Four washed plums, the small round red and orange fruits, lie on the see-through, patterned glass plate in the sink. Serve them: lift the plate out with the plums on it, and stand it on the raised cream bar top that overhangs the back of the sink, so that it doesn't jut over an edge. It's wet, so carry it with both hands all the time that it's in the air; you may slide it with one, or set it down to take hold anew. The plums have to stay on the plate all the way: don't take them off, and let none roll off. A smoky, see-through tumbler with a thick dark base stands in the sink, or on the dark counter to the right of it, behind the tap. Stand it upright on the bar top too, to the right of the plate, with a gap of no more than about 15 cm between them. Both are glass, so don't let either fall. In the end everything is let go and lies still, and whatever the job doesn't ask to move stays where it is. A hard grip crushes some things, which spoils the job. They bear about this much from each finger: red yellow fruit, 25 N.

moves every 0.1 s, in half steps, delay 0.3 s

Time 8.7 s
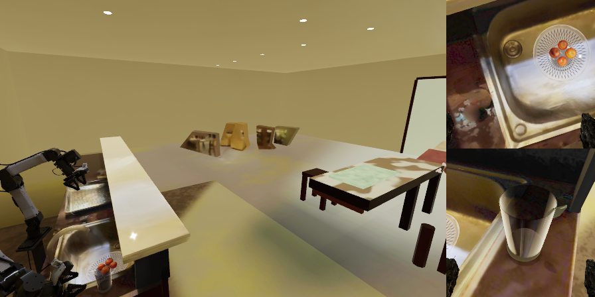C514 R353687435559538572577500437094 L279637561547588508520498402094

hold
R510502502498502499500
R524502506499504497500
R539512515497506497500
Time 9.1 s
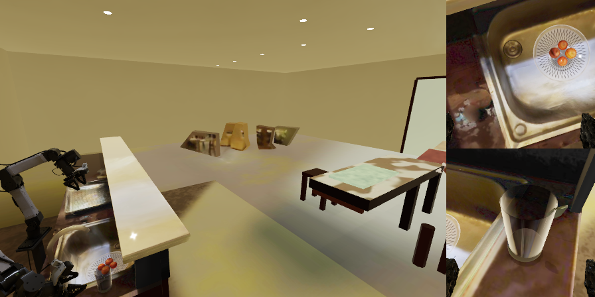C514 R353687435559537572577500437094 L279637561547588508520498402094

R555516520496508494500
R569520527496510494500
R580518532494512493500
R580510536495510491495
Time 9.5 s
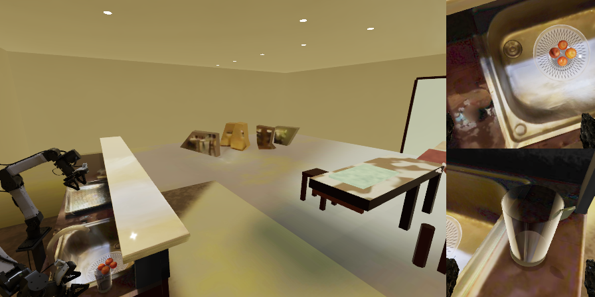C514 R355689438558537573578502437094 L279637561547588508520498402094

R575506538495510491495
R566500530494510493493
R557498524494510493495
R542494508494508493500
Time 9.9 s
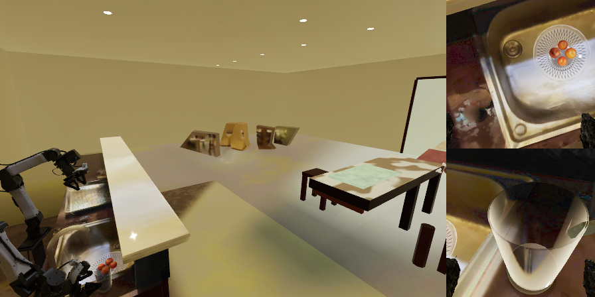C514 R362696447556537574578504438091 L279637561547588508520498402094

R528496495494508495500
R522494486494508495495
R518492484494508495495
R518492484494506495491
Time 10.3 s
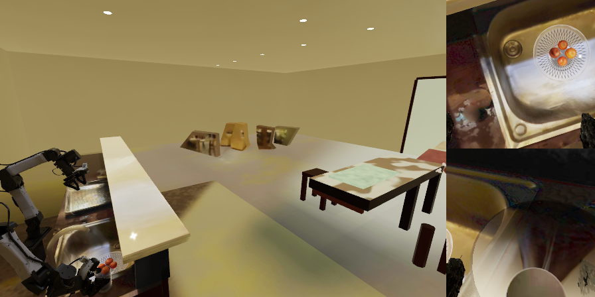C514 R366698453556537574579504439086 L279637561547588508520498402094

R518492484494506495491
R518492484494506495491
R518492484495506496491
R517492486495506496491
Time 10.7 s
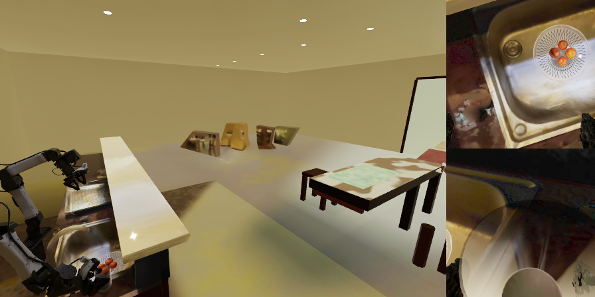C514 R367698453556538574579504439076 L279637561547588508520498402094

R517494488495506496491
R512496492495504498491
R508500493496504498491
R504500495498502499495
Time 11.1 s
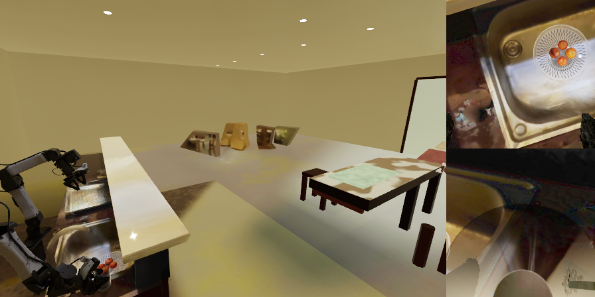C514 R367697453557537573578503438063 L279637561547588508520498402094

R502500496498502499495
R502500496498502499495
R501494494499500502506
R499486493
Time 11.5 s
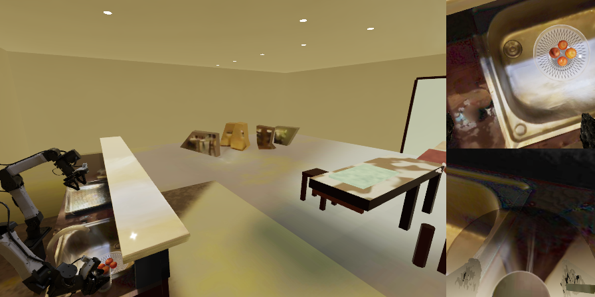C514 R368697452558538572578502437061 L279637561547588508520498402094

R499462488500498500500
R496438485499496497500
R491404472501498498500
R485372465503498499500
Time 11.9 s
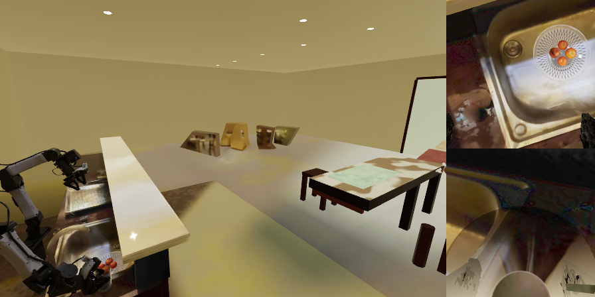C514 R369697452557539572578502437061 L279637561547588508520498402094

R488328459505508498500
R494296460506514496500
R489280482506516496500
R485280500505518498500
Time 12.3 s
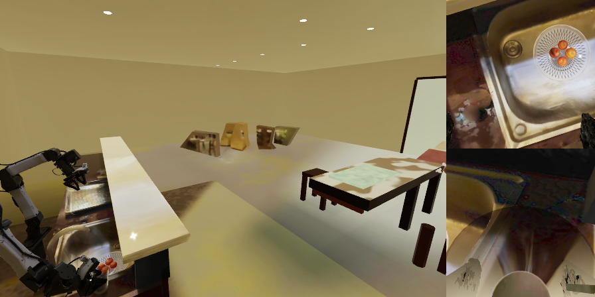C514 R368692446557544570576506435061 L279637561547588508520498402094

R476288509506522501500
R473294512505526502500
R474302519505526502500
R477306522506526501500
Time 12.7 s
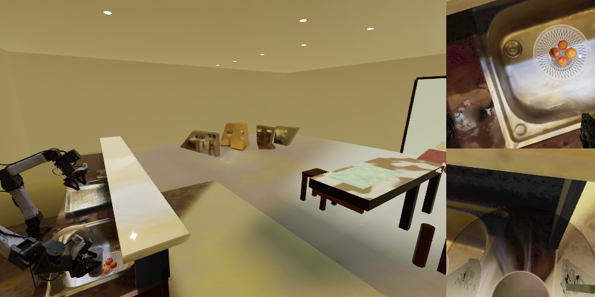C514 R370663441565542563569503428061 L279637561547588508520498402094

R481322537506524496500
R481338551506524492500
R488370589509518484500
R499394618511514476500
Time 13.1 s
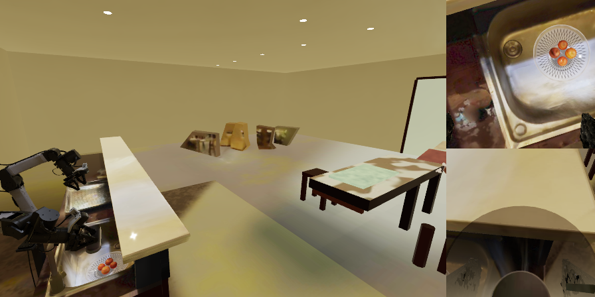C514 R371636443572543554560502420061 L279637561547588508520498402094

R500426645514512478500
R504428656517510472500
R507434659519510471500
R514448658518508475500
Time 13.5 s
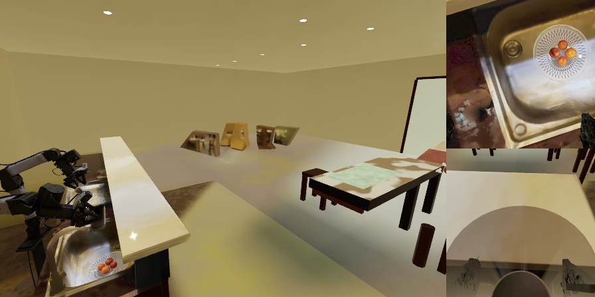C514 R370623459576542550555500416061 L279637561547588508520498402094

R515474652514508484500
R511490645510506492500
R509490636510504492500
R510488629510502493500
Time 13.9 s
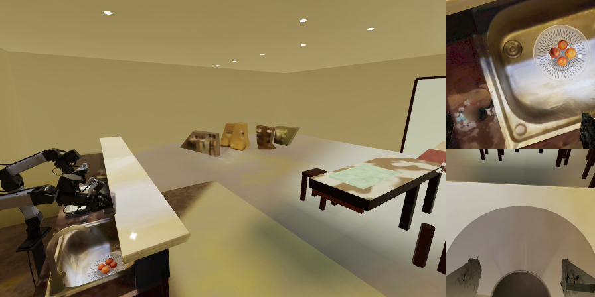C514 R368624488575540553557500418061 L279637561547588508520498402094

R515478612512500488500
R517472598514498484500
R515476564514498484500
R516474542516500483500
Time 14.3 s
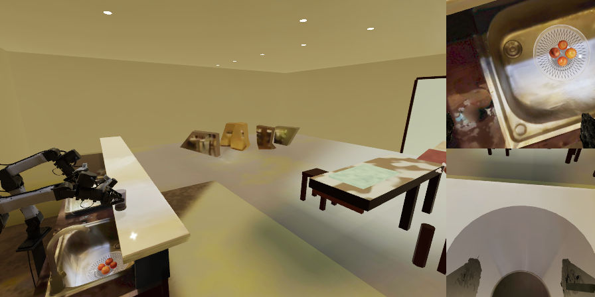C514 R369631512573542554560499420061 L279637561547588508520498402094

R511466518517502481500
R511458509520502480500
R507482508515502487500
R500500504510502493500
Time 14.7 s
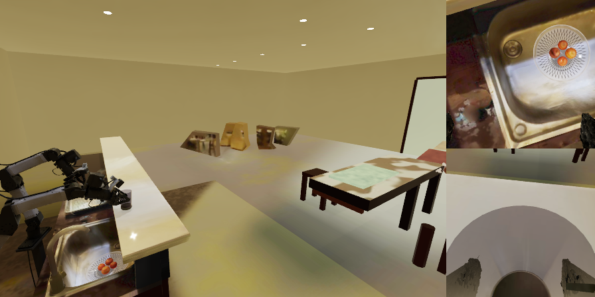C514 R370637522572542556562499421061 L279637561547588508520498402094

R494518499504500502500
R487536494498500510500
R485536493495500511500
R485534495494500513500
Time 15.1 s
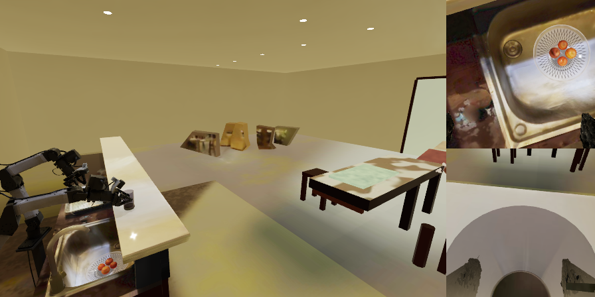C514 R372638524574537557561498421061 L279637561547588508520498402094

R483526499498500510534
R481518503500498509534
R484512502501498507519
R486500502
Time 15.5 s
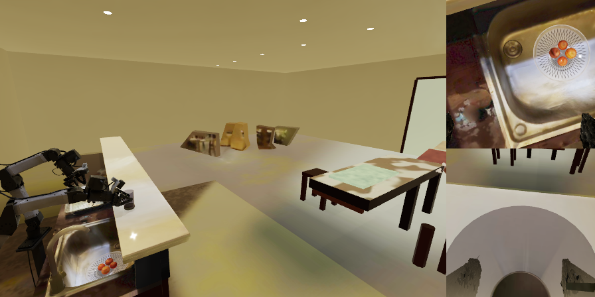C514 R372638524574536557561498421068 L279637561547588508520498402094

R486498502
R488496503
R486496502
R486496502
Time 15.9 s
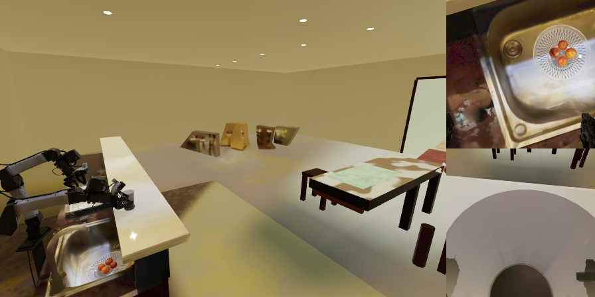C514 R372640523573539556561499421094 L279637561547588508520498402094

R488496503
R488486503
R490476502
R490474502
R493474501
R497482501
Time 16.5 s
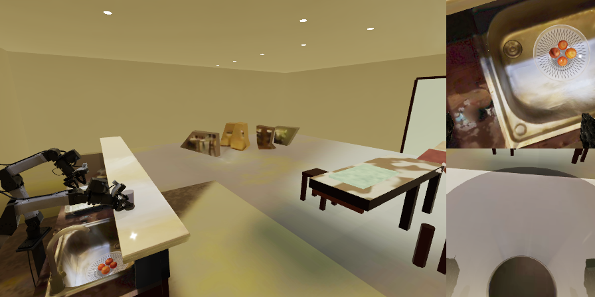C514 R372643523572541556561500421094 L279637561547588508520498402094

R499492502
hold
hold
R501502503
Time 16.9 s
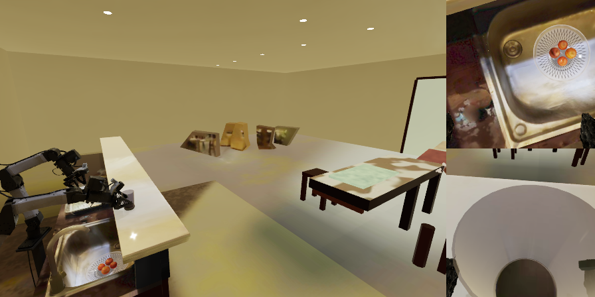C514 R370640523573539556561500421094 L279637561547588508520498402094

hold
hold
hold
hold
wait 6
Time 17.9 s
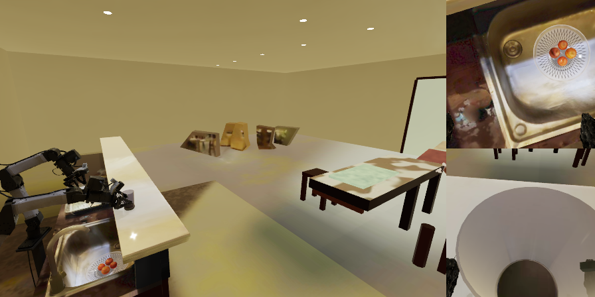C514 R370640523572539557562501421094 L279637561547588508520498402094

hold
R499498497
R495492496501500498500
R480492486500500500500
R465490475500502504500
R436480462500502511500
R412468456502500516500
R379478448499500530492 L505502502499492497500
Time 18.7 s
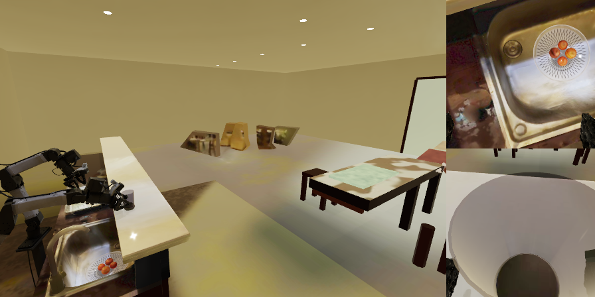C514 R369643522572541556562501421094 L279637561547588508520498402094

R356496444495500546492 L511502505501486494500
R337524444491502564484 L514516502496470494495
R323546444486504579488 L516524498491460491495
R327586450482506588480 L518542489483442490489
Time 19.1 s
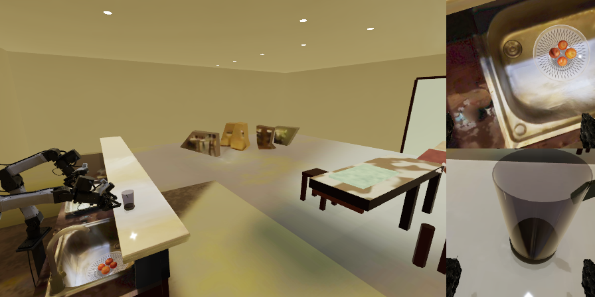C514 R356638516568546557562506421089 L279638561547588508521498402094

R334614456477508595485 L521554483478428490492
R358646469475510590480 L527578475471414491486
R378664478472512586487 L533592471468406494490
R416674493477512571483 L532600468466400493484
